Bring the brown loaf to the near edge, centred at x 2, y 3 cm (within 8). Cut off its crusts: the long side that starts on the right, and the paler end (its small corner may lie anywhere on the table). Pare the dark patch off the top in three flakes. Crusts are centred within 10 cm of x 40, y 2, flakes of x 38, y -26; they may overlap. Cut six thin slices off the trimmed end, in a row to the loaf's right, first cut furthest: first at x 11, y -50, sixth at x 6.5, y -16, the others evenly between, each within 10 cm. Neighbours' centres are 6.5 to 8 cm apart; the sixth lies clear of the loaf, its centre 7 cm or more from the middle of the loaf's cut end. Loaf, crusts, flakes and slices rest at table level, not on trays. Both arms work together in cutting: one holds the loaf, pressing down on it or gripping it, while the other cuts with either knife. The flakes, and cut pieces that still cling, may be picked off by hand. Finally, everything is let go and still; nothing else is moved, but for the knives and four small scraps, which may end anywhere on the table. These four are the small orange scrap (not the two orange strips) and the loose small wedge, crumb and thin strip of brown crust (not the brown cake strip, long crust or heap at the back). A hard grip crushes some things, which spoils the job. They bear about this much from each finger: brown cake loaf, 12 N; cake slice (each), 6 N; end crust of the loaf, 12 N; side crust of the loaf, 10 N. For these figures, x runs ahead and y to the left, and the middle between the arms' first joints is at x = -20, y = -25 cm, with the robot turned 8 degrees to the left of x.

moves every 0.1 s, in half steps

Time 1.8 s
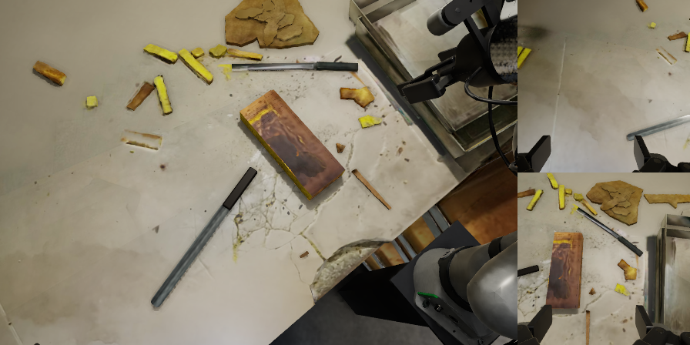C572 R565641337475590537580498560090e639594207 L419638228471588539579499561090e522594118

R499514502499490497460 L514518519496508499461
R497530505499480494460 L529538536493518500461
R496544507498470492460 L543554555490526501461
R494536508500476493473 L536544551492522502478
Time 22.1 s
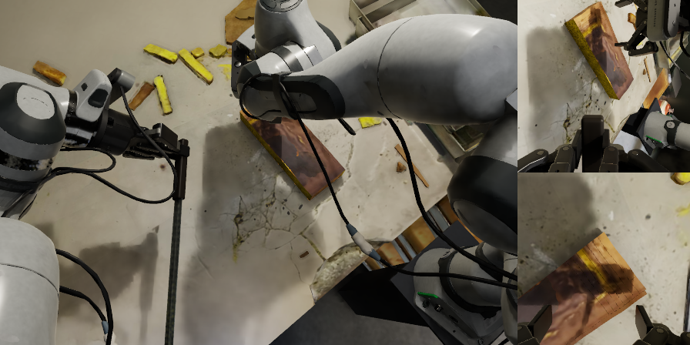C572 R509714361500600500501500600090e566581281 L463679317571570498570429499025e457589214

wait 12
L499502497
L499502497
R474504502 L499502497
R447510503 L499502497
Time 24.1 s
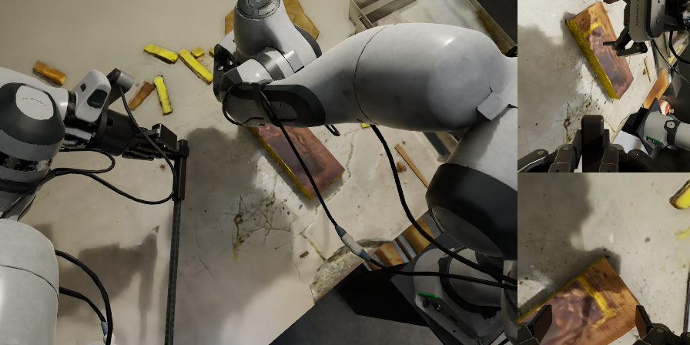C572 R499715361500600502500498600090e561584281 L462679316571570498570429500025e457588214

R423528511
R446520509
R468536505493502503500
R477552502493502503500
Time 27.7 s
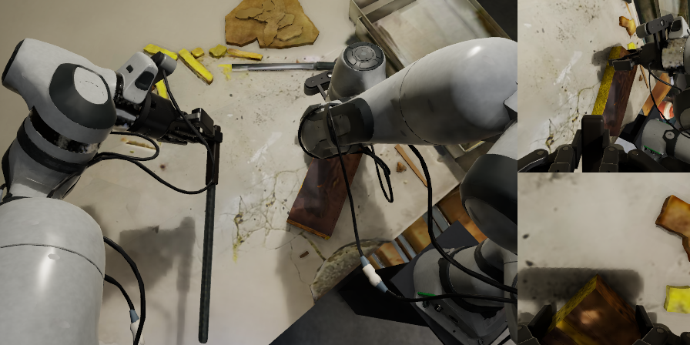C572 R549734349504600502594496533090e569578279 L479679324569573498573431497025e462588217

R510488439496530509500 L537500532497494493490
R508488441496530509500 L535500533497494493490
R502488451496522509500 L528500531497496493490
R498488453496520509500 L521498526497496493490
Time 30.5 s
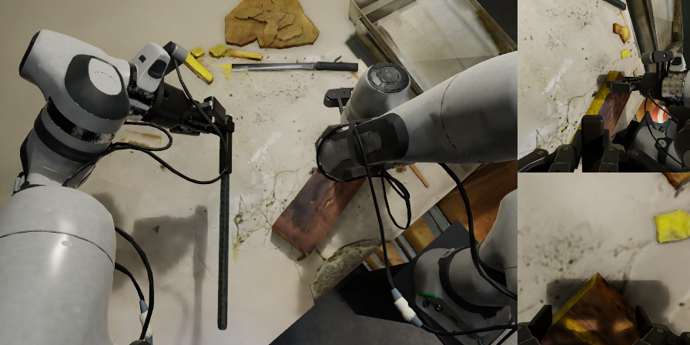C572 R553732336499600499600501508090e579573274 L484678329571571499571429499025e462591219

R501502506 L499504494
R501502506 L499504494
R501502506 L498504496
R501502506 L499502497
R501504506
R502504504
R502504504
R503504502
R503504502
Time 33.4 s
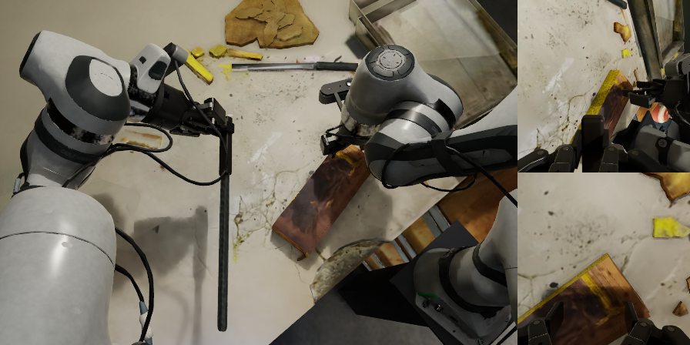C572 R551716329503600498597498525070e614569274 L484678328570571499571430500025e462590219

R481496388497468505500
R483496390499466504500
R485494393499466504500
R484492391498466506500
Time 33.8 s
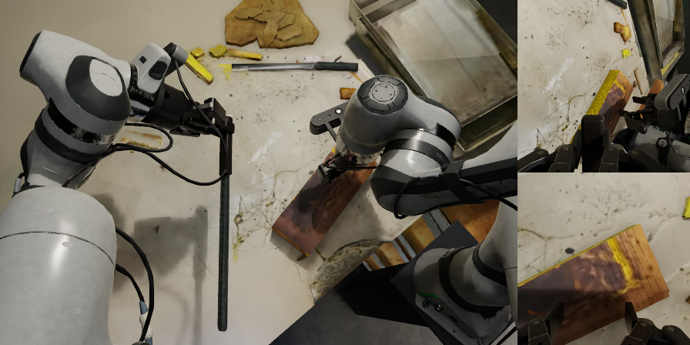C572 R549717316505600498591497541070e618569273 L484678328570571499571430499025e462590219

R482490387498464506500
R481488391498464506500
R479488387497462508500
R481490388497462508500
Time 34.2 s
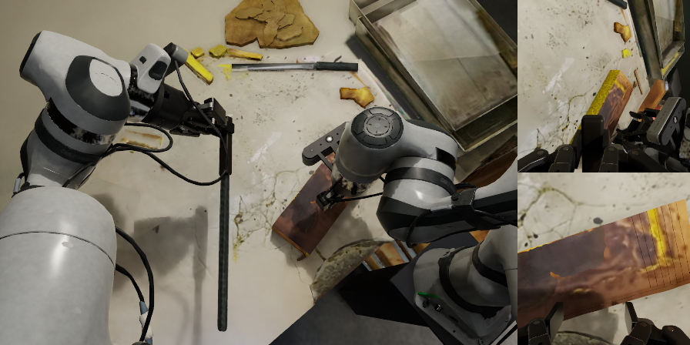C572 R546717302505600497583497556070e621569272 L484679328570571499571430500025e462590219

R484490395498462506500
R490490418498472506500
R492490430498474506500
R494490438498478506500
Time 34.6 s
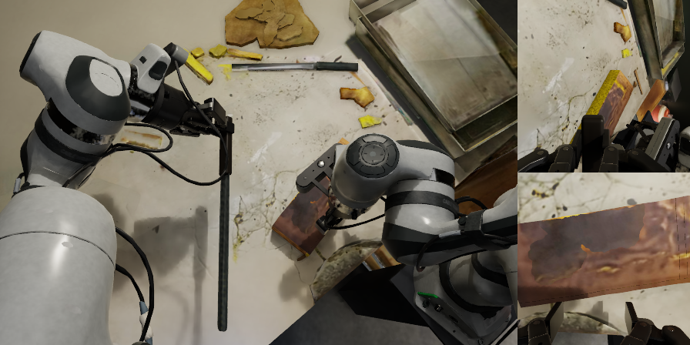C572 R544718293506600497575498566070e622570273 L484679328570571499571430500025e462590219

R492490440498478506500
R493488442498482506500
R495488446498484506500
R496488452498486506500
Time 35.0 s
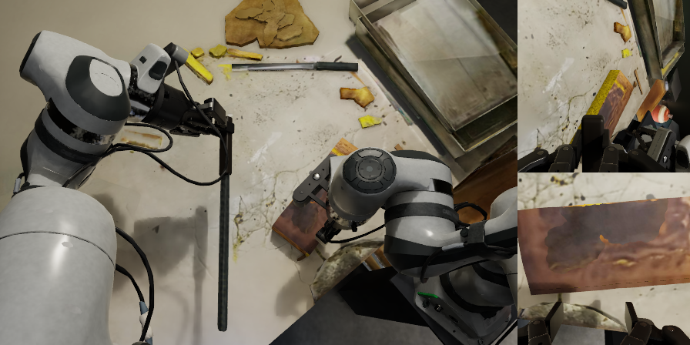C572 R543718287506600497569498572070e622570273 L484679328570571499571430500025e462590219

R498488453498488506500e549518523
R498490456498488506500e549518523
R498490456498488506500
R499490458498490506500
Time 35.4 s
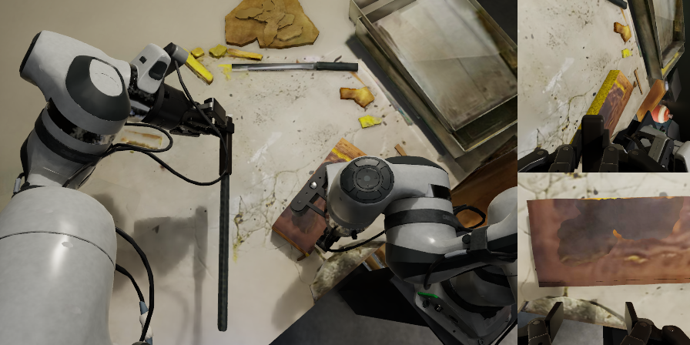C572 R542718285507600497566498575070e622570274 L484679328570571499571430500025e462590219

R502490465498494506500
R502490472498496506500
R502490475498498506500
R503490478498498506500
R503490478498498506500
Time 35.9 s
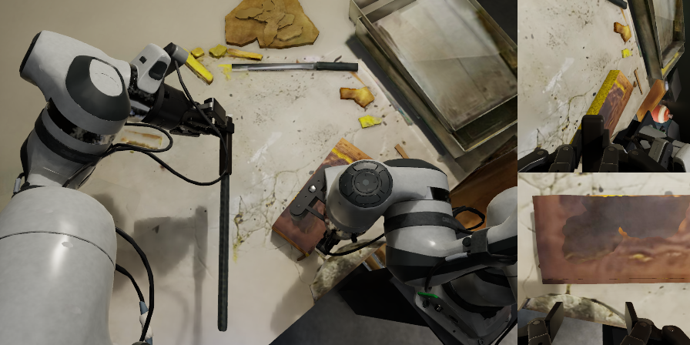C572 R542718283507600497564498576070e623570275 L484679328570571499571430500025e462590219

R503488478498498506500
R500488478499498509500
R495486482499500509500
R492488487498500506500
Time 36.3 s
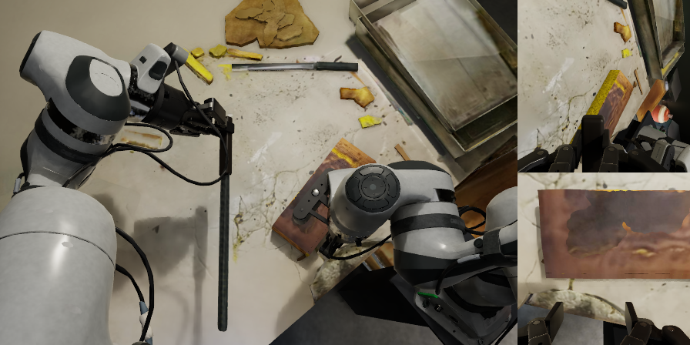C572 R543717281505600497564499577070e626571276 L484679328570571499571430500025e462590219

R497494491
R501500496
R503504499
R503506502
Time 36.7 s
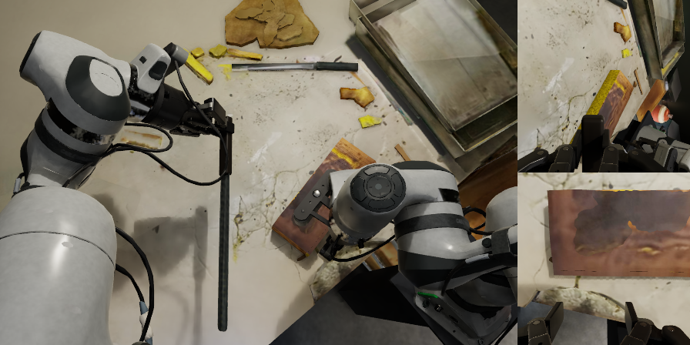C572 R542716280504600496564501577070e629572277 L484679328570571499571430500025e462590219

R502504504
R501504506
R497502508
R496502509
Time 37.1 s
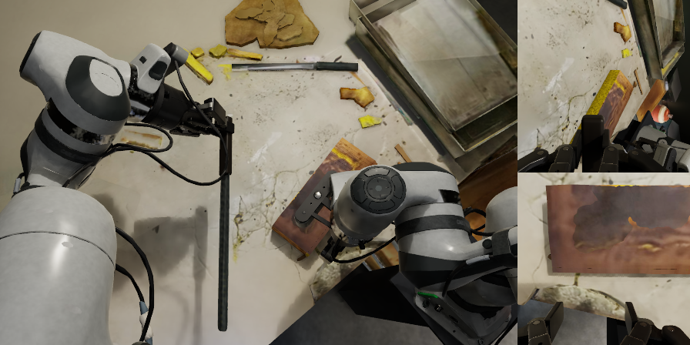C572 R543716279504600495564501577070e629572277 L484679328570571499571430500025e462590219

R496500509
R496500509
R496500509
R496500509
R496500509
R496502509
R497502508
R498502506
hold
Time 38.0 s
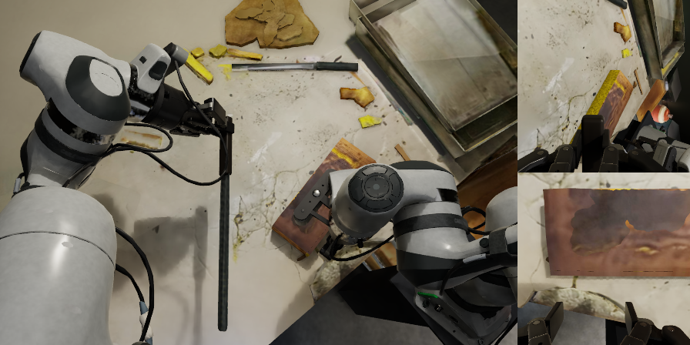C572 R543716280505600496564500577070e628572277 L484679328570571499571430500025e462590219

hold
hold
R498500496
R497500498
hold
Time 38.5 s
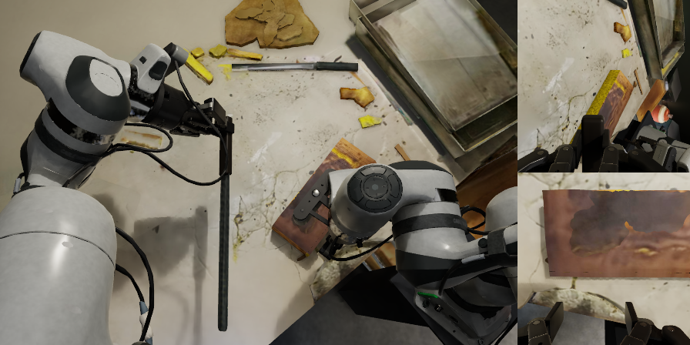C572 R543716281505600496564500577070e628572277 L484679328570571499571430500025e462590219

hold
hold
hold
R501522498
R501542498
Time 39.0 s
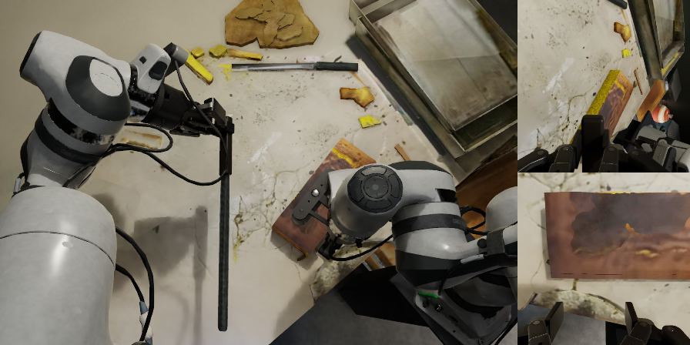C572 R542717281504600497564500577070e625571277 L484679328570571499571430500025e462591219

R504562498
R510578499
R511580502498502496500
R510580507
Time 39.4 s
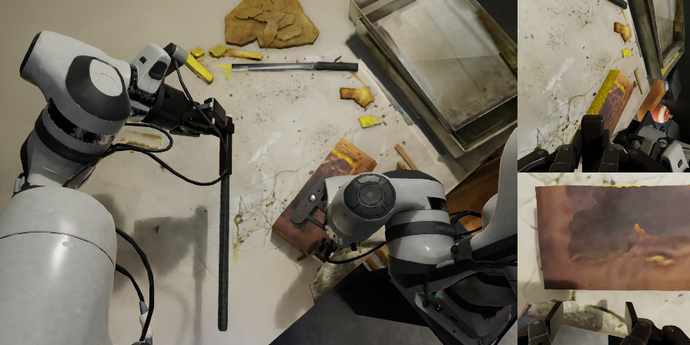C572 R541726280503600496564501577070e610569275 L484679328570571499571430500025e462591219

R503560514
R494538523
R481518528502504497500
R473506525499508497500
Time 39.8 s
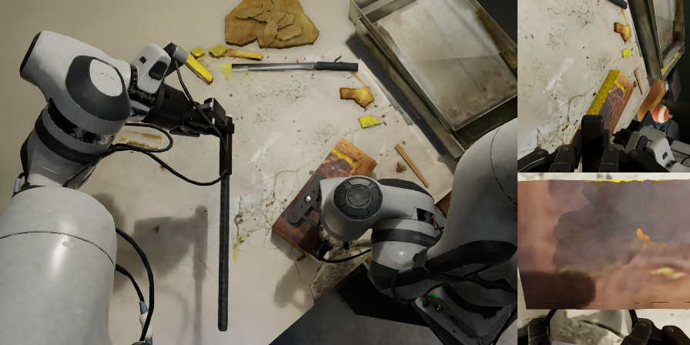C572 R540733282505600497565499576070e594569271 L484679328570571499571430500025e462591219

R471500522497512501500
R473500518497514501500
R478498519497514501500
R478498519498512499500
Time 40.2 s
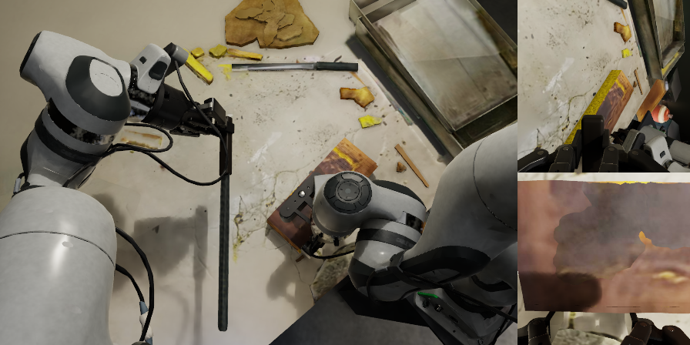C572 R536733283504600496570500571070e590569268 L484679328570571499571430500025e462591219

R479498520498512499500
R479498520498512499500
R483498518498510499500
R490498515498506499500
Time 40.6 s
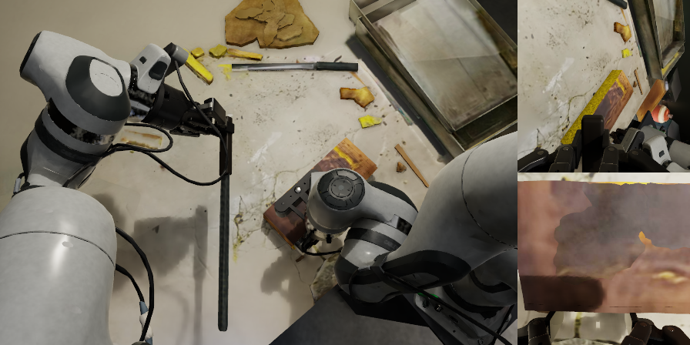C572 R534733285504600496574500567070e587569265 L484679328570571499571430500025e462591219

R494498513
R499498509
R500498507
R500498507
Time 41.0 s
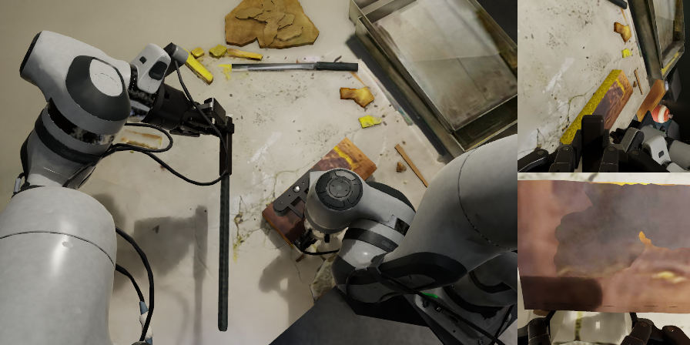C572 R533733285504600497574499567070e586569265 L484679328570571499571430500025e462591219

R500498507
R500498507
R500500507
R501500506
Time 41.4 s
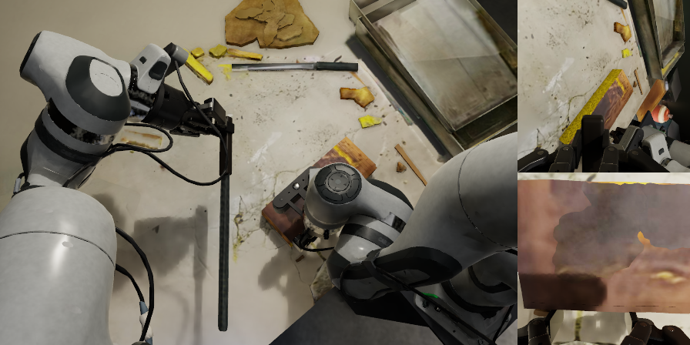C572 R533732286504600495575501567070e586569265 L484679328570571499571430500025e462591219

hold
hold
hold
hold
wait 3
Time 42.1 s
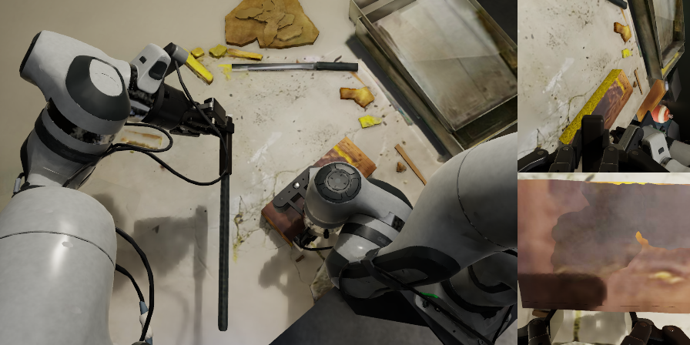C572 R533733286504600495575500567070e586569265 L484679328570571499571430500025e462591219

R508470491500500500480
R515440481500500500480
R508392484499502502482e724502607
R496346481494506508500e784514611
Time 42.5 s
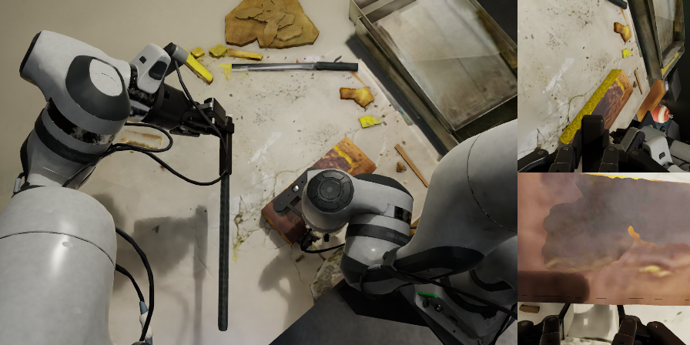C572 R537730287513599500572491569050e592569269 L484679328570571499571430500025e462591219

R483352482492508516500e765516596
R466358494494500523500
R466384497501488520500
R472418498511474512500
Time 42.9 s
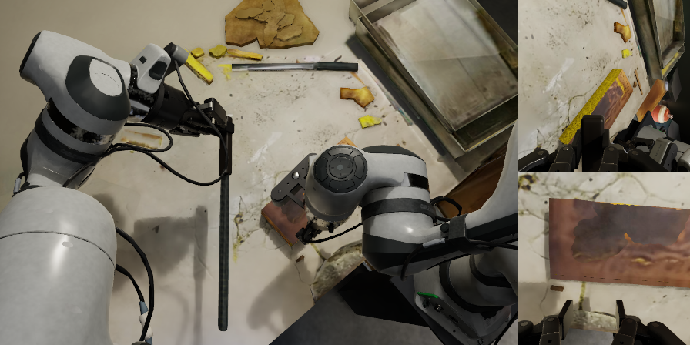C572 R532712287507600497570497571050e618570279 L484679328570571499571430500025e462591219

R476438500519462508500
R476450508524454507500
R476454510524452507500
R474452514526450508500
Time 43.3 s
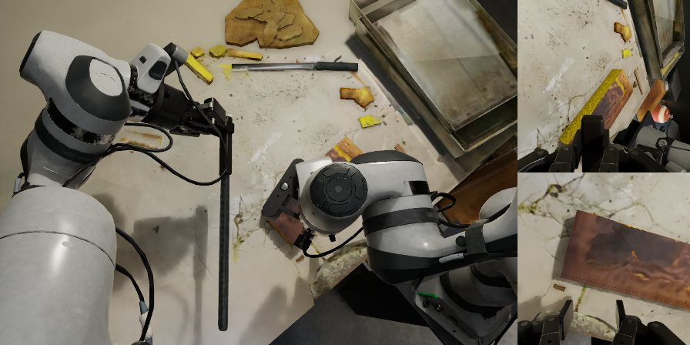C572 R528707288505599509553490584050e621571278 L484679329570571499571430500025e462591219

R473450515526450508500
R470446516524450507500
R469444518523450508500
R467442517523450508500
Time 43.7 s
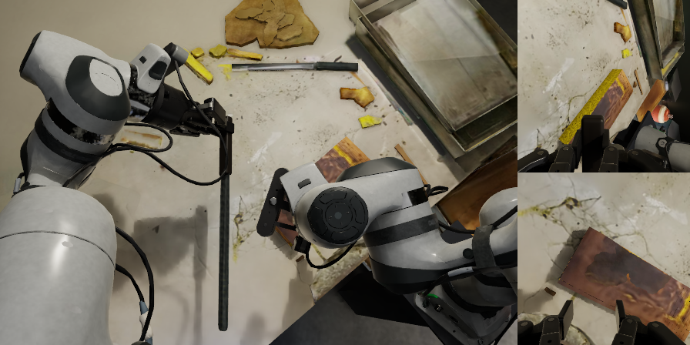C572 R524703290501598521530480593050e621570277 L484679329570571499571430500025e462591219

R467442517525450510500
R467442514525450510500
R467442514525450510500
R468442515525450510500
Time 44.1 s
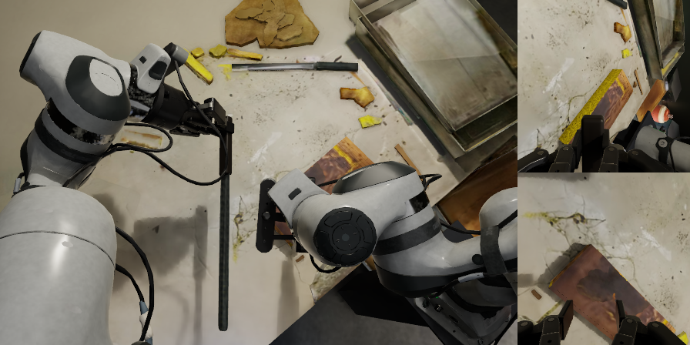C572 R518698293494595531506469595050e622570277 L484679329570571499571430500025e462591219

R467440517525448510500
R466440515524448511500
R464440514524448511500
R464440514523448513500
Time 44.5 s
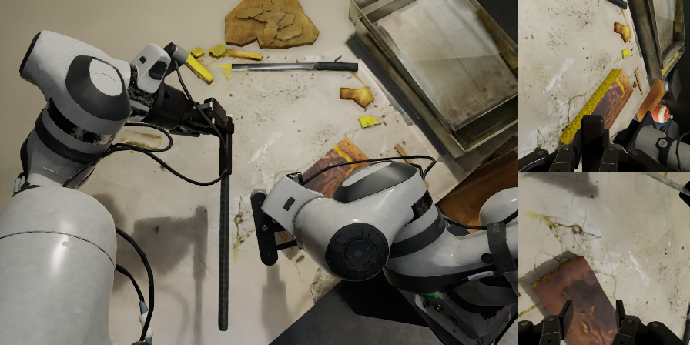C572 R513694296485591539481459589050e624571277 L484679329570571499571430500025e462591219

R463440512523448513500
R465440513523448513500
R466442515523450513500
R467442517523450513500
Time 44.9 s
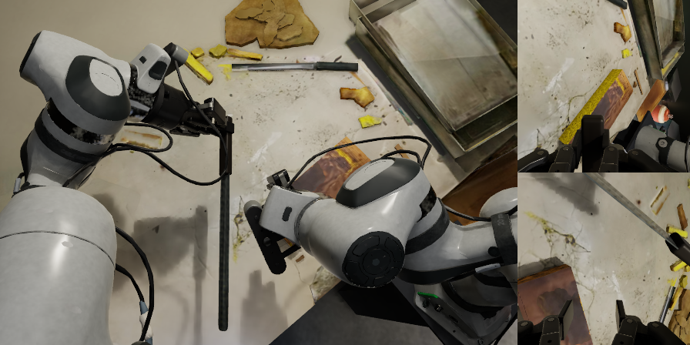C572 R507689298473586543460449576051e626572278 L484679329570571499571430500025e462591219

R468442515523448513500
R468442515521448512500
R469442513521448512500
R469440513521448512500
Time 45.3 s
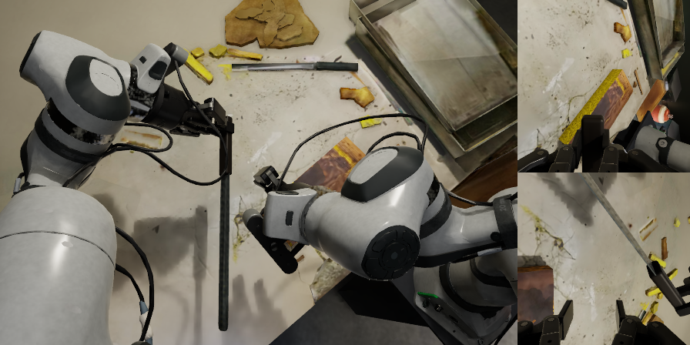C572 R502685301463582544444442560050e628572278 L484679329570571499571430500025e462591219

R469440513523448513500
R471438512523448513500
R471438512523448513500
R470438509521448512500
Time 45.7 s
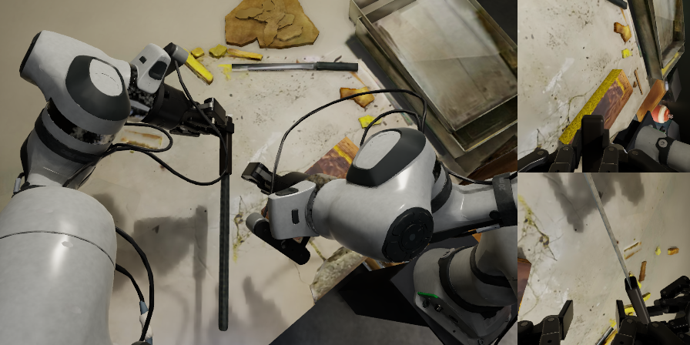C572 R496679304449576541431436533051e629573279 L484679329570571499571430500025e462591219

R470438509521448512500
R470440509521448512500e520506499
R470442509522448510500e511502498
R481456504516464508500
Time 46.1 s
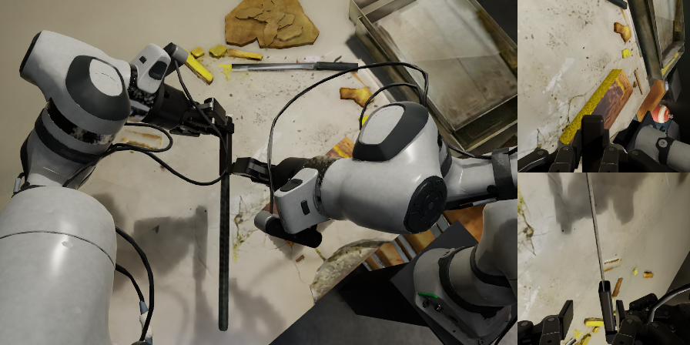C572 R492673306438571534428432511050e630573280 L484679329570571499571430500025e462591219

R490472501510478507500
R497484493506488506500
R499490490504492505500
R501490491501494506500
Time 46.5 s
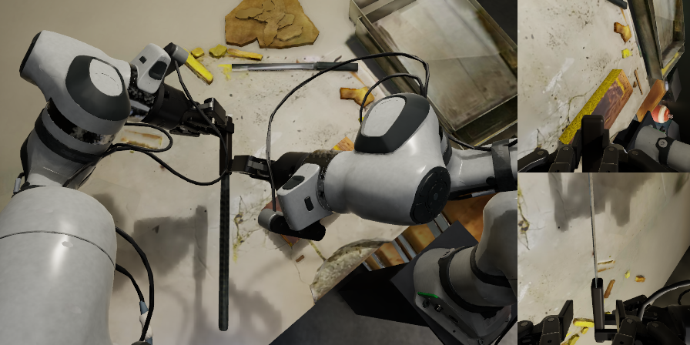C572 R490671307435569533428431503050e630574280 L484679329570571499571430500025e462591219

R501490491499496504500
R502492494
R502492497
R501494498
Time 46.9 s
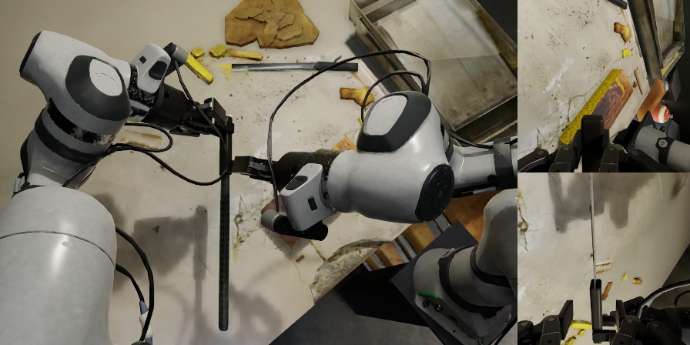C572 R490670306434568531428430501050e631573280 L484679329570571499571430500025e462591219

R501496496
R501498496
hold
hold
